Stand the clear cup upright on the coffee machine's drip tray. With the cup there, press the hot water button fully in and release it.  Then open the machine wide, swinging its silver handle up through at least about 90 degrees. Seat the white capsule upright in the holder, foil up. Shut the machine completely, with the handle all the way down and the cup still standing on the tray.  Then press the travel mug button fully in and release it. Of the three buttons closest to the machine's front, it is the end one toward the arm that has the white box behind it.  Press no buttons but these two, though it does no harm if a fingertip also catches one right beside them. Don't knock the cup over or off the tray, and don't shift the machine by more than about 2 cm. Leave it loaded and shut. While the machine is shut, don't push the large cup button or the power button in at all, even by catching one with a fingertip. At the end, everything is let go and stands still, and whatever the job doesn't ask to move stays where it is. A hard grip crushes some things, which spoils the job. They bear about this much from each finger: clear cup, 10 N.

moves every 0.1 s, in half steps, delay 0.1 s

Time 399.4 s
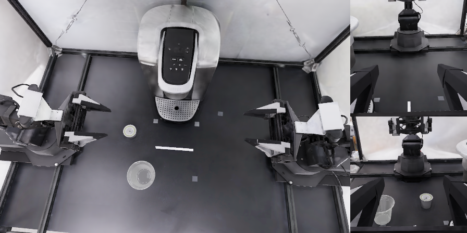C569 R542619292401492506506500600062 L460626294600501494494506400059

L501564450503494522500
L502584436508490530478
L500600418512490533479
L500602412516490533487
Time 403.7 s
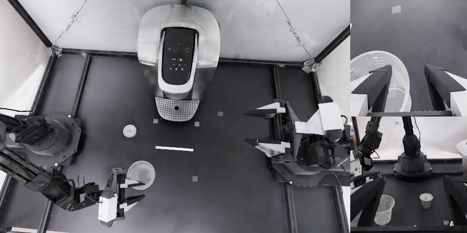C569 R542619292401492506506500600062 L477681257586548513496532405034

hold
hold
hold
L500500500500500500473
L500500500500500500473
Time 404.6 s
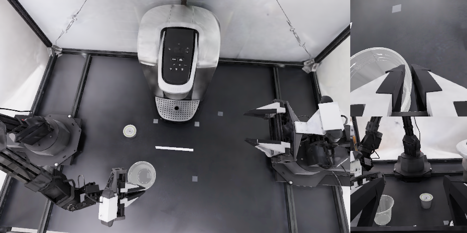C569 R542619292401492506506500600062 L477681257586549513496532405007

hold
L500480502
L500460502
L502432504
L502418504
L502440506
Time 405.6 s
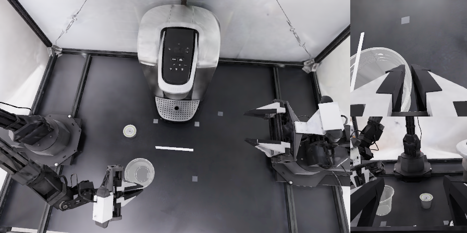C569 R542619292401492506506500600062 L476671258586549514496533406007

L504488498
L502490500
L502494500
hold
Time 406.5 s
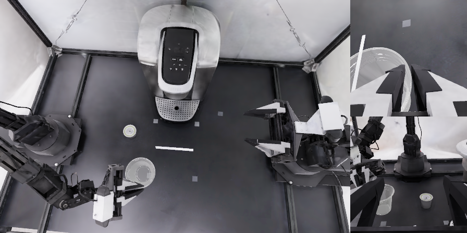C569 R542619292401492506506500600062 L479669260586549515498532405007

L567500602500478500500
L580502621500472500500
L585508629502472502500
L587510628502472502500
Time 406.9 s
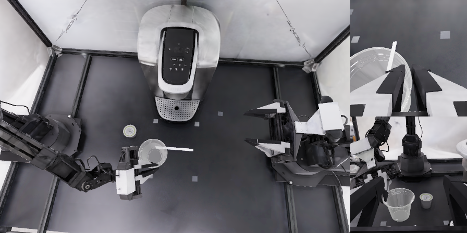C569 R542619292401492506506500600062 L492668279583548527513531406007

L587512630502472502500
L579512633502474502500
L571512637500478502500
L549514631500488502500
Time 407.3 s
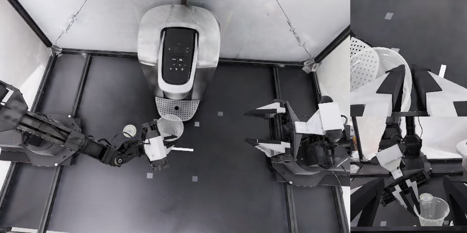C569 R542619292401492506506500600062 L506668303578548541528531409007

L528516622500494502500
L511528579
L507538542
L505532508
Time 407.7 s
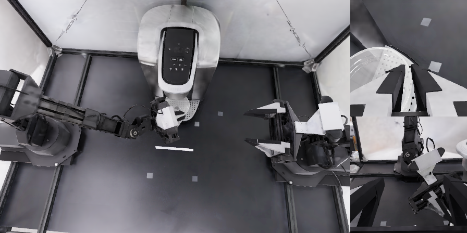C569 R542619292401492506506500600062 L510670320576548544532531410007

L500522498
L498514498
L496514498
L496514498
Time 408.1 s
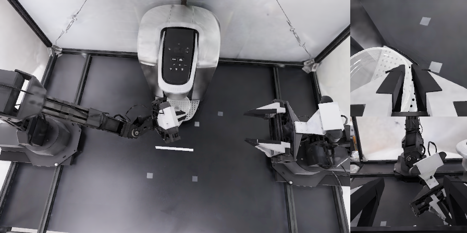C569 R542619292401492506506500600062 L510672320577548543531531410007

L496514498
L496512498
L496508498
L498506498
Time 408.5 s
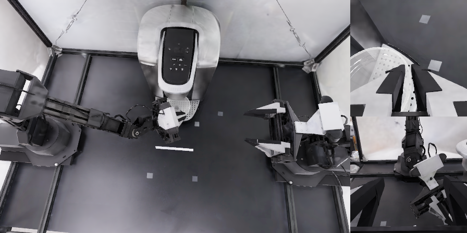C569 R542619292401492506506500600062 L510673320576548543531531410007

L498504498
L498504498
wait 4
L500502500500502502517
L500502500500502502517
L498502500500500500512
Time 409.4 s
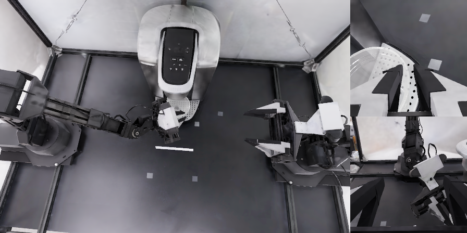C569 R542619292401492506506500600062 L510674320576549542530531410021

hold
L502496502
L502498500
hold
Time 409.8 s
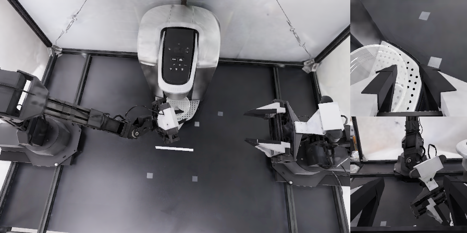C569 R542619292401492506506500600062 L510674320576549543530531410023

R497498508500504496460 L487484489
R493494517499508490460 L472468478
R486486529499512484460 L441442462510506497500
R481472539497516482472 L420424447518512495500
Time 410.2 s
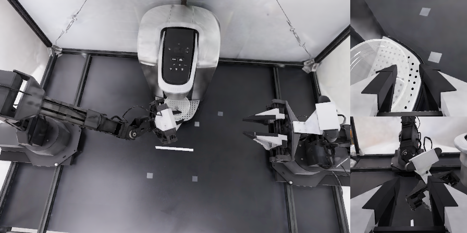C569 R541621293400498508508499600016 L505671318575549543530533411023

R474466554494520474485 L404416446532520494500
R470462562492522470500 L396416449540526493500
R469460568492522466500 L417422466548530493500
R467458570492524464500 L443428480548530493500
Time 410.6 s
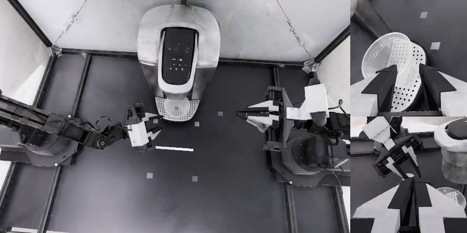C569 R537618303403518519519501598000 L489657309583537541518552417023

R467454572494524464500 L472438498550530493500
R469454572496522464500 L489442509550530493500
R469456574492520464500 L497442514550530493500
R469454574488518467500 L497444518550530495500
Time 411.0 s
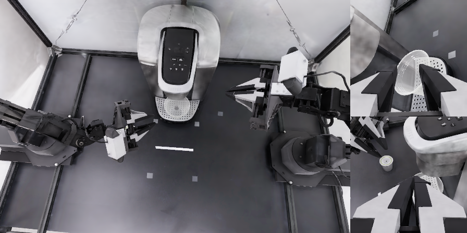C569 R531614315414543529532500595000 L486647308592522533506574434023

R465458571486516467500 L499446516550530495500
R460464567486514467500 L499446514550530495500
R454474559486510467500 L499446516550528495500
R448482558486508469500 L499446516550528495500
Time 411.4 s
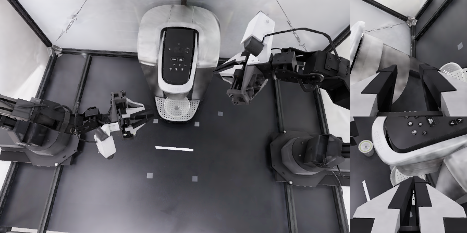C569 R523612327430565530540501592000 L486637311597510520499591458023

R445488550486506471500 L499448516550528497500
R447490548488504473500 L501448516550528497500
R456486537491504479500 L503450514546526495500
R464484533493504482500 L505448512540524493500
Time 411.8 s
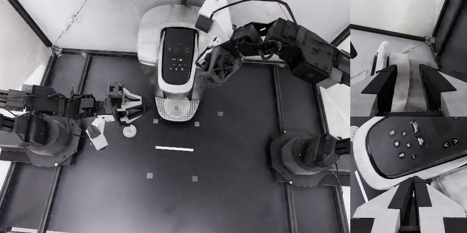C569 R513616334446580525542501591000 L485631313600506504495599486023

R478478524495502490500 L505456510530516494500
R485476519498502496500 L505464508522512495500
R497472512 L504472506512506495500
R503468508502502506500 L505478508504502496500
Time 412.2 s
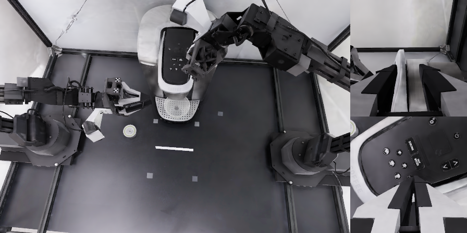C569 R509617337452585522543501590000 L485627313600505496495600501023

R504466504503502508500 L505480508
R506466502503502508500 L504484506498498494500
R506466504505500508500 L505484508496498494500
R506466504505500508500 L505486508496498496500
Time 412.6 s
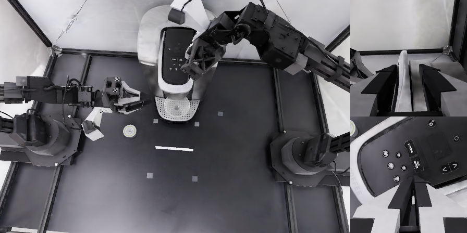C569 R509617337453585522543501590000 L485626313600504495496600502023

R506472502502502506500 L504490506
R506476500 L502494506
R506482498 L502498504
R504490500
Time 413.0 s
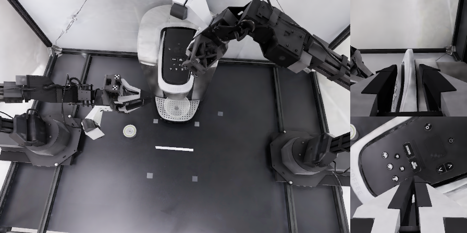C569 R509614338451584523543501590000 L486625314600503496497600501023

R502496500
hold
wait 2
R486506507 L516502503
R473512516 L532504506
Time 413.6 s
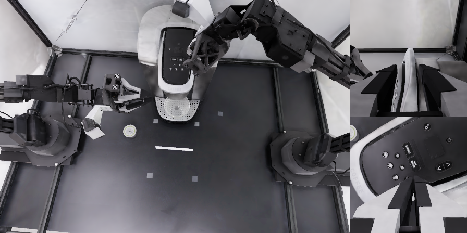C569 R510613338450583523543501590000 L487625314600503496497600501023

R467526518 L549504509
R469538518 L559504510
R479542511 L559502510
R488544507 L557500508
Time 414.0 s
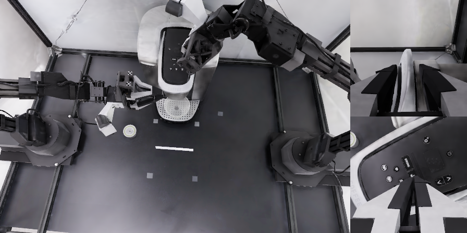C569 R506615340449583524544501590000 L495626317600503497497600500023

R494552502 L544500505
R498554500 L534498504
R500540500 L518496499
R500530500 L508494495
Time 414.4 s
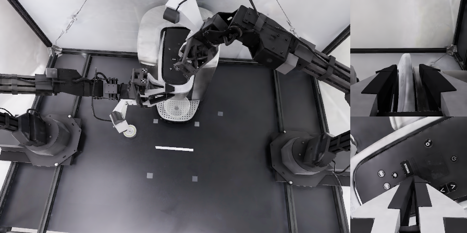C569 R504619340448582524544501590000 L502626320600503497497600500023

R500528500498500494500 L502496494
R502528500498500494500 L500496494
R502528500498500494500 L500496494
R502526500498500494500 L500496494
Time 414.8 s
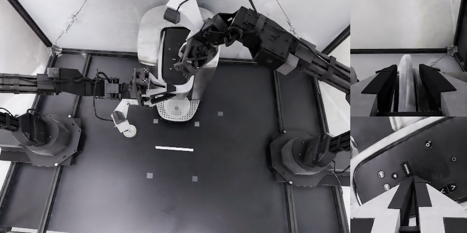C569 R504619340448582524544501590000 L503626320600503496497600500023

R502526500497500492500 L500496494
R502526500497500492500 L500496494
R502526500497500492500 L500496494
R502526498498500494500 L500496496
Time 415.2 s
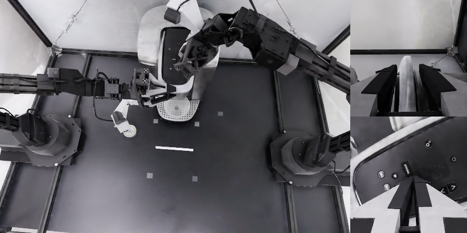C569 R504619340448582524544501590000 L503626319600503496497600501023

R502526500498500494500
R502526500497500492500
R502526500497500492500
R502526500497500492500
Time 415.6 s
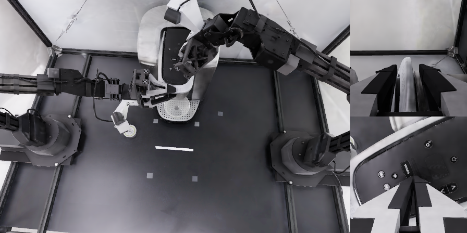C569 R504619340448582525544501590000 L503626319600503496497600501023

R502494500496500494500
R502464502496500494500
R522464474
R545474451
R574478415502500500540 L498490502492500499500
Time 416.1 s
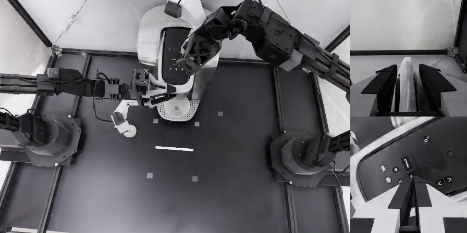C569 R507615339450584523544501590000 L503626319600503496497600501023

R593482387502498498540 L500482502484500501500
R589498370500496498540 L500466506470500502500
R581518366500496496531 L501456512462498503500
R537560371499496492518 L499442520454498503500
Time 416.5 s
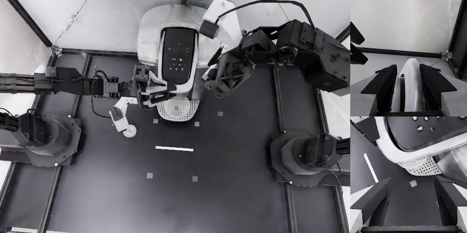C569 R524611317449583524545502589054 L503623319600505495495598483024

R500590376499496490507 L500430526450498501500
R459616395499496488500 L500430536448498502500
R438626408501496488500 L501434544448498504500
R421634427501498488500 L501438550448498504500
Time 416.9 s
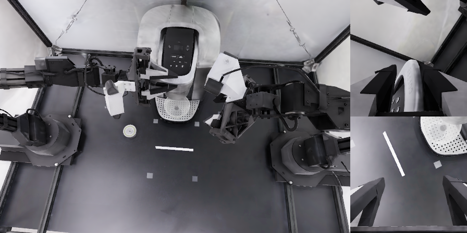C569 R521626298452585522545503589061 L504612322600506493492586449024

R413636436501498488500 L500440556450496503500
R403636456501498490500 L500446562450496503500
R396632473501496490500 L500452566450496503500
R386618500502496494500 L503464570448496506500
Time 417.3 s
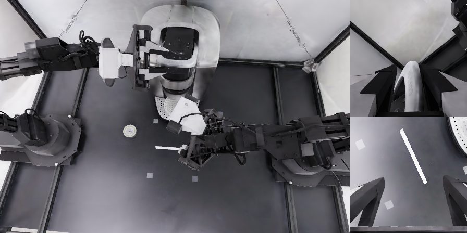C569 R505648289457588522546501589061 L504602329600505492490562422024

R377606520 L505472574448496508500
R373594549 L507478576446496508500
R374586565 L505482580446496506500
R375580573 L506490584446494506500
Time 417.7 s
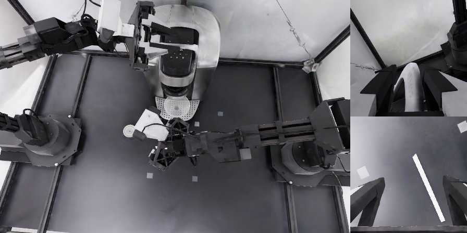C569 R487664293458588521545500590061 L505597337599505490488535407024

R375576573 L504496588444494508500
R384570568 L506506588444494508500
R394564563 L504510590446494508500
R419544548 L502516582450494507500
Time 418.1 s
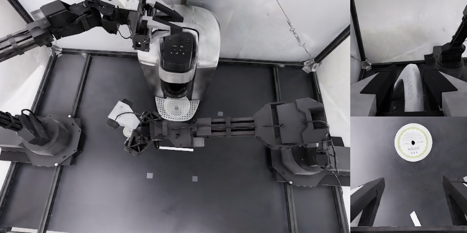C569 R464679306458588521545500589061 L507594349599505487487495401024

R440530534 L501520578456494507500
R467508516 L500522564468494506500
R484498505 L500522554478494505500
R492492499 L497518538488494503500
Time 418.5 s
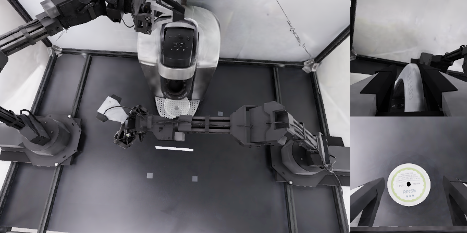C569 R458684311458588521545500589061 L508595357599504486488473405024

R494490498 L496516530496494502500
R496492498 L496514528500494502500
R496492500 L496514526500494502500
R496492498 L496514526500494502500
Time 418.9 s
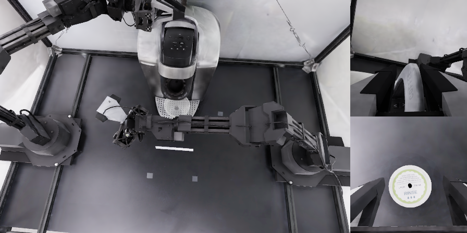C569 R457684311458588521545500589061 L508596357599504486488471405024

R498494498 L496514526500494502500
L496512524
L497508518
L499504510
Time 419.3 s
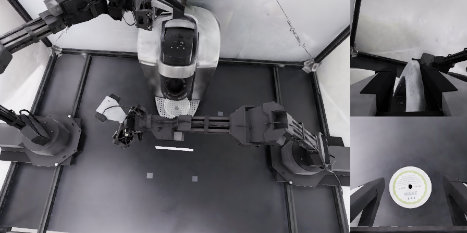C569 R457683311458588521545500589061 L507597360599505488490471405024

L498502502
hold
hold
R498518496
R496538494
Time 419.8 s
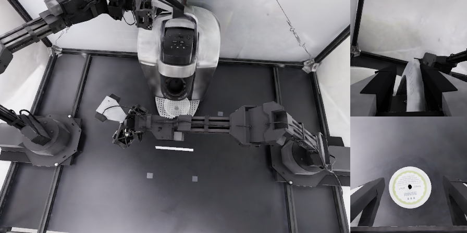C569 R456683311457588521545500589061 L507598361599505489491471405024

R498550494
R504556494
R506540496
R506528498
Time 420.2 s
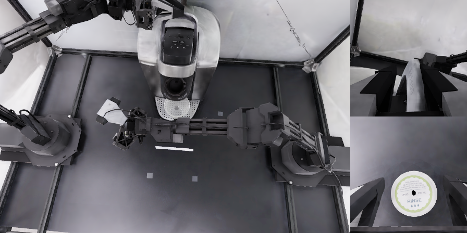C569 R455688311456587522544500590061 L507598361599505489491471405024

R506520498
R508518497
R506516498
R506514498
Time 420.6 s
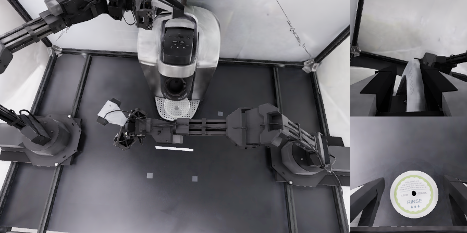C569 R456689310456587522544500590061 L507598361599505489491471405024

R504508498
R502504500
hold
hold
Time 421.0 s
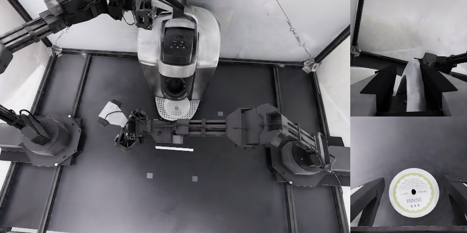C569 R456691310457588521544500590061 L507598361599505489491471405024

hold
hold
R500498500500500500481
R500500500500500500481
R500498500500500500489
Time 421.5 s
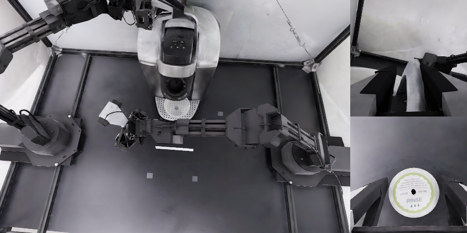C569 R456691310457588521544500590052 L507598361599505489491471405024

R500500500500500500493
R500500500500500500493
R500500500500500500493
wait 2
R500474498
R500452496
R507404489502504502490
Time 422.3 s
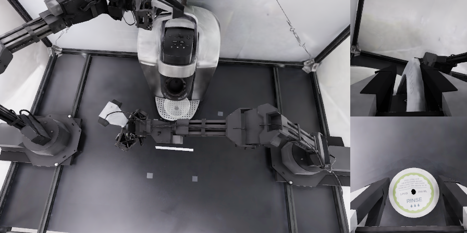C569 R457691310460589521545499589050 L507598361599505489491471405024

R511356485507510508490
R533332478517524515490
R555332476525536520490
R578360475531542518504
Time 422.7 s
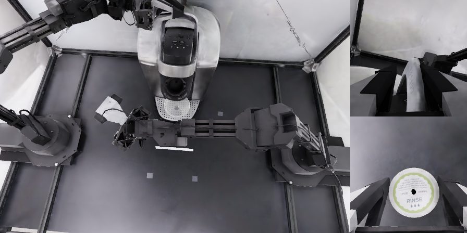C569 R463670307460585534558495581049 L507598361599505489491471405024

R589382478535544516500
R591392488537546514490
R592396492537548514490
R586396500537548516490
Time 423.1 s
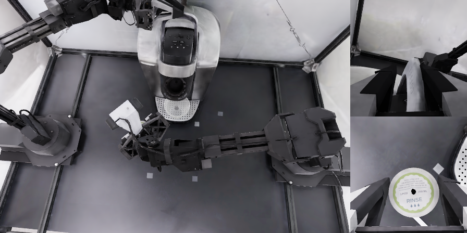C569 R477654303467573560579487559049 L507598361599505489491471405024

R585398508535550514504
R579398519535550514500
R578400527535550514490
R566404530533546516490
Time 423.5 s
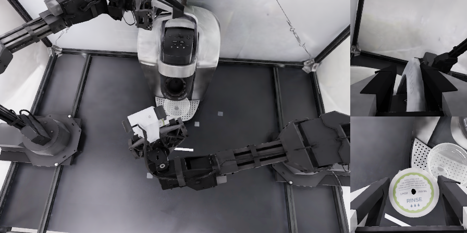C569 R489641304482559579593483534050 L507598361599505489491471405024

R556410528529542516490
R540426521521532513490
R529442516517522509504
R515464511510512505500
